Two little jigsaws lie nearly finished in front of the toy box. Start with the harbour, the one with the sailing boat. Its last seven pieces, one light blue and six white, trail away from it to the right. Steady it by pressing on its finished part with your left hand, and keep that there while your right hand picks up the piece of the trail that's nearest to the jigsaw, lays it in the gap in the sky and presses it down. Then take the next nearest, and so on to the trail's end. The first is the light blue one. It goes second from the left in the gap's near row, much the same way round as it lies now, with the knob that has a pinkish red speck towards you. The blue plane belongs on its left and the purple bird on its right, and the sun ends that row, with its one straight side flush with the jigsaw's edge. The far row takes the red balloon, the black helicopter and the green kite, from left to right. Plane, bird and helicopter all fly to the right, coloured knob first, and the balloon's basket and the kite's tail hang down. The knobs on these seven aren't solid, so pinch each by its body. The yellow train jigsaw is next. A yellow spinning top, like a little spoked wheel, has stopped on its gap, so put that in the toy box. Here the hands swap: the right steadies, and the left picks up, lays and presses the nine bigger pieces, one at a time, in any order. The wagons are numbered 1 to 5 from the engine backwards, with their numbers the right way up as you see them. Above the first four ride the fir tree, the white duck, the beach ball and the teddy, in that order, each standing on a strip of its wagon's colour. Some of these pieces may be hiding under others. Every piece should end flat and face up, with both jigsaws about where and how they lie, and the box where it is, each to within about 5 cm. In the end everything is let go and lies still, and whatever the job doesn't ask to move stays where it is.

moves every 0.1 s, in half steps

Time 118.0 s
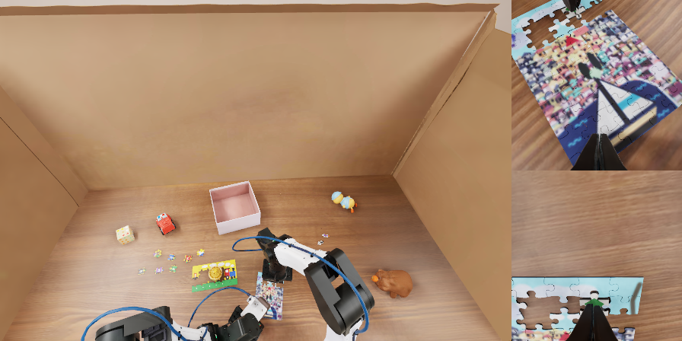C546 R517725327500600498599500489002 L502724301547569555575501434002

R505522488492500496500 L494508496
R507520488492500498500 L492508496
R505520490494500498500 L494508496
R500502496500500500500 L494508496
R496482504506500504500 L494508496
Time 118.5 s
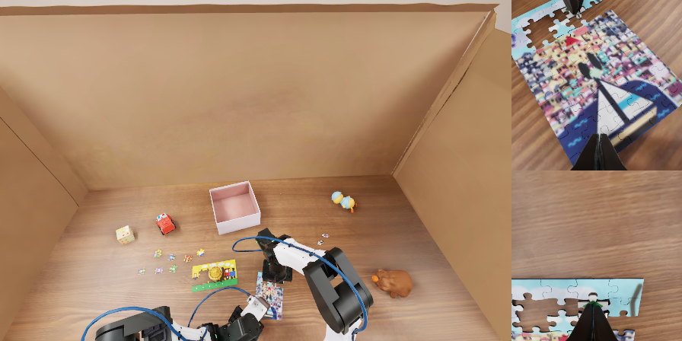C546 R517725327500600497599499489002 L502724301547569555575501434002

R494474508510500507500 L494508498
R493468510512500509500 L494508498
R494474508510500507500 L492508496
R496484504506500504500 L492508496
R498492500 L492508496
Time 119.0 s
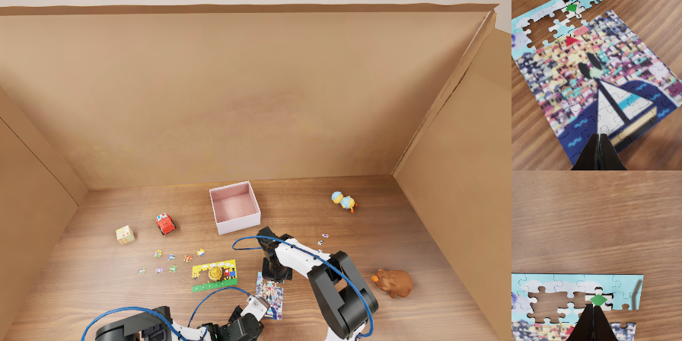C546 R516722328498600500599502489002 L502724301547569555575501434002

R498492500 L494508496
R498492500 L494508496
R498492500 L494508498
R498492500 L492508496
R500496498 L492508496
L492508496
L492508496
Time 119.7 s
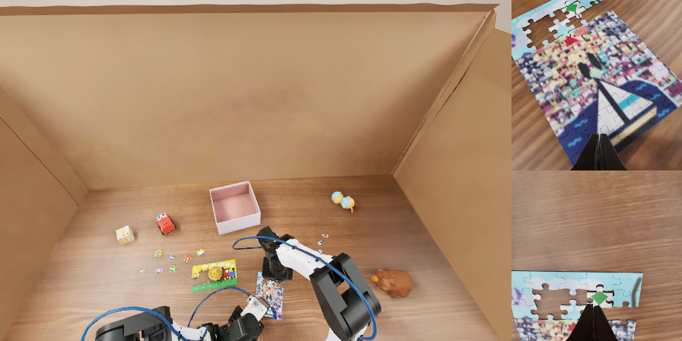C546 R516721328497600502599503489002 L502724301547569555575501434002

L494508496
L494508496
L494508496
R502490502500498500500 L494508498
R504482502500494500500 L494508496
R514474507500470498529 L494508496
R523466513500446498529 L492508496
R533464524502420498514 L494508496
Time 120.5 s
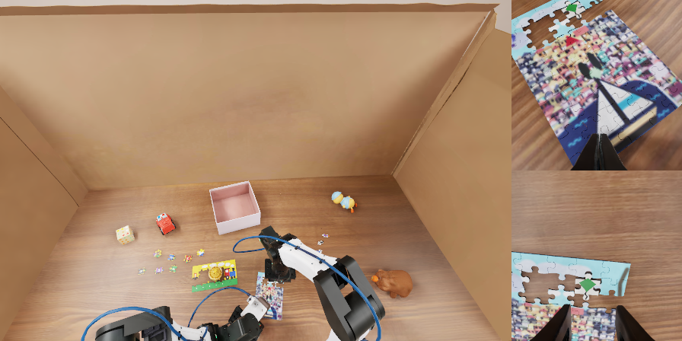C546 R519719326499600499600501503030 L502724301547569555575501434002

R538462536504404498500 L494508496
R542466540506390498500 L494508496
R546470540504384498500 L494508496
R550474539504380498500 L494508496
R552478539504378498500 L492508496
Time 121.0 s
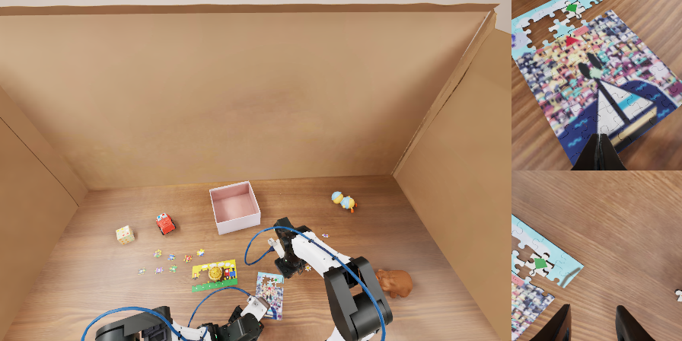C546 R529716331500600498580501560030 L502724301547569555575501434002

R552482539504376498500 L494508496
R554486537502376498500 L494508496
R554490537502376498500 L494508496
R554498533500376498500 L492508496
R554508531498378498500 L494508498
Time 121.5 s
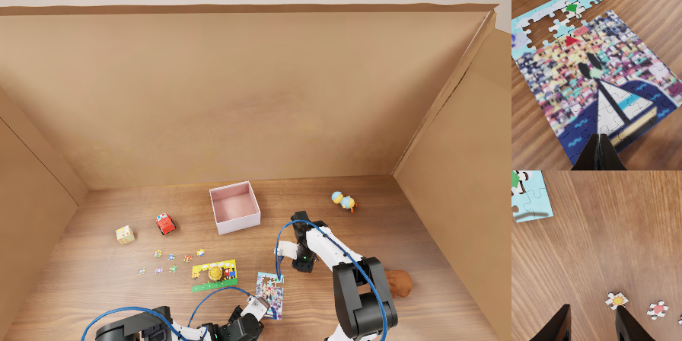C546 R541714336500600500522500598030 L502724301547569555575501434002

R553516529496380496500 L494508496
R545526522496392498500 L494508496
R537528520496404498500 L492508496
R525530515496436498500 L492508496
R518534507496462498500 L494508496
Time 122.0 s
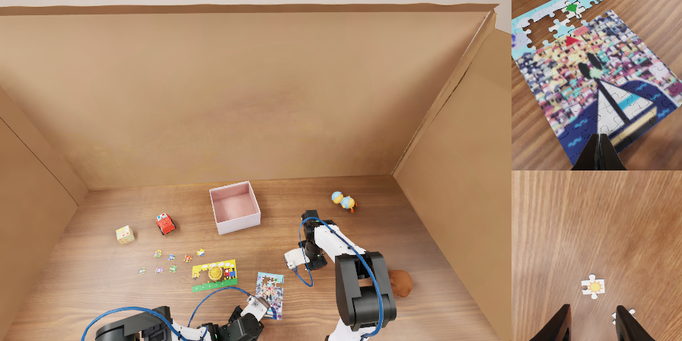C546 R548717338501600500469501595030 L502724301547569555575501434002

R514528503494480500500 L494508496
R512524493492490498500 L494508496
R511522491490494497500 L494508496
R509520490490496499500 L494508498
R508518492492498500500 L494506496
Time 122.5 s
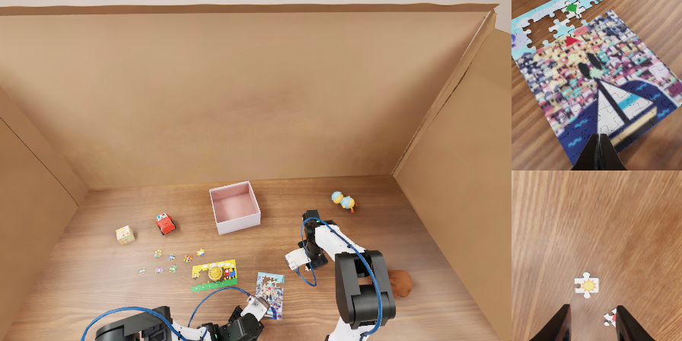C546 R549719340501600501462500592030 L502724301547569555575501434002

R506518492492498500500 L494508496
R504514494494500500500 L494506498
R502508496 L494506498
R502504496 L494506496
L494506496
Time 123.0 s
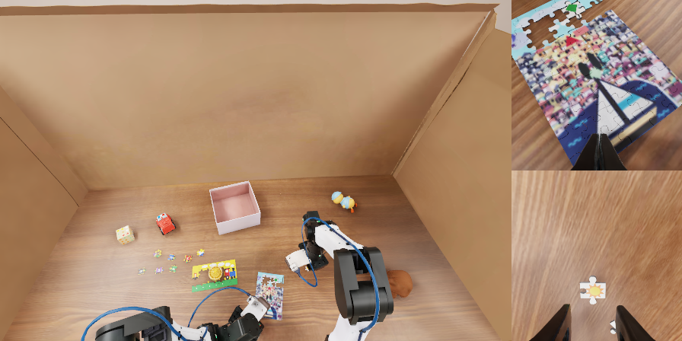C546 R549721339501600498461502592030 L502724301547569555575501434002

L494506498
L494506498
L494506496
R500510498 L494506496
R500516498 L494506498
R500518498 L494506496
R500516498 L494506496
R498514500 L494506496
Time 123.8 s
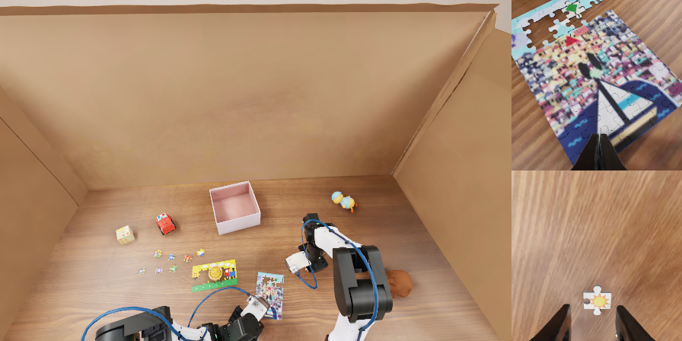C546 R550724338501600498461503592030 L502724301547569555575501434002

R498512502 L494506498
R500510502 L494506498
R498506502 L494506496
R498506502 L494506496
R500508502500498500500 L494506498
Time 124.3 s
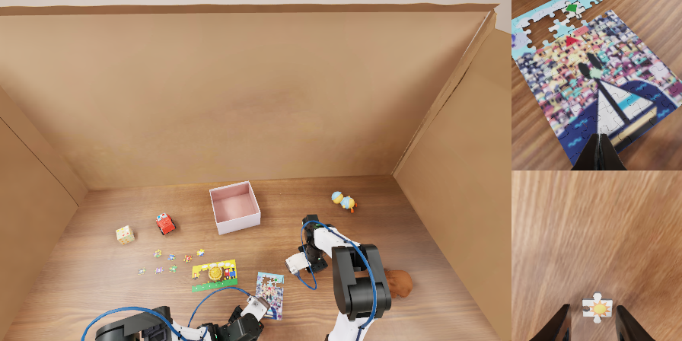C546 R550725338501600497461503592030 L502724301547569555575501434002

R500512500498498500500 L494506498
R500508500 L494506496
R500504500 L494506496
L494506496
L494506496
L494506498
L494506498
L494506496
L494506496
L494506498
L494506498
L494506496
L494506496
L494506496
R500504500500500500487 L494506498
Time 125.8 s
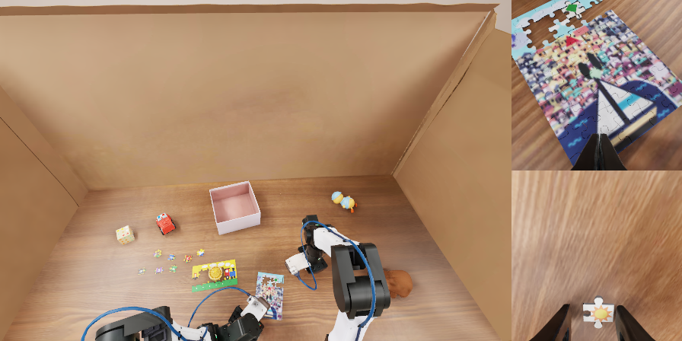C546 R550726338501600496461504592027 L502724301547569555575501434002

R498504500500500500487 L494506498
R498504504502500500493 L494506496
R496504508 L494506496
R496504508 L494506498
R496504508 L494506498
R495490514508500500500 L494506496
R495476520514500501500 L494506496
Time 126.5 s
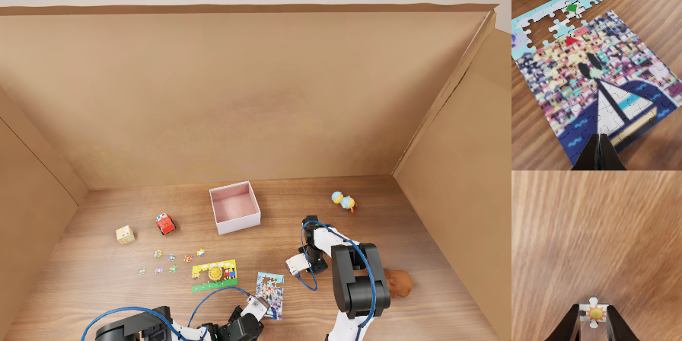C546 R550726337502600496461505592018 L502724301547569555575501434002

R491466518514508503500 L494506498
R489458513512516503500 L494506498
R480452505508548504500 L494506496
R470450498506576504500 L494506496
R460452500508598506500 L494506498
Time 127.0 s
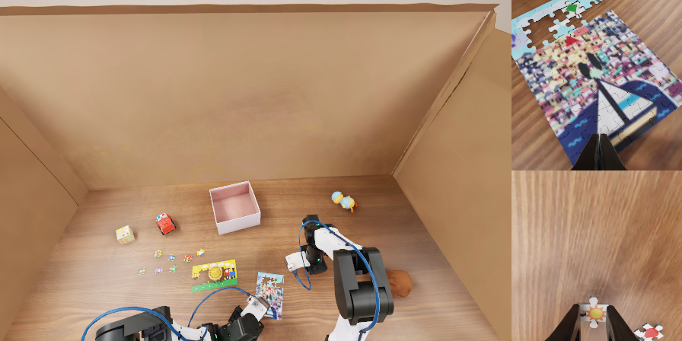C546 R550723336502600495477505597018 L502724301547569555575501434002

R450452503510608507500 L494506496
R448458499508614506500 L494506496
R446462495506618506500 L494506498
R444466491504620508500 L494506498
R442468489504620508500 L494506496
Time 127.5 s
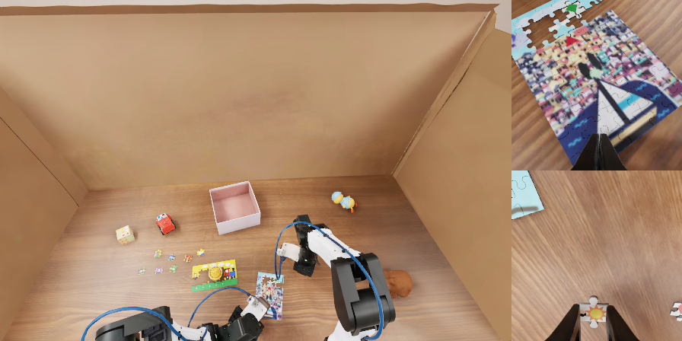C546 R541718333500600496547504588018 L502724301547569555575501434002

R443472485502622506500 L494506496
R443476479498622506500 L494506498
R443480475496622506500 L494506498
R443480475498622506500 L494506496
R443482475498620504500 L494506496
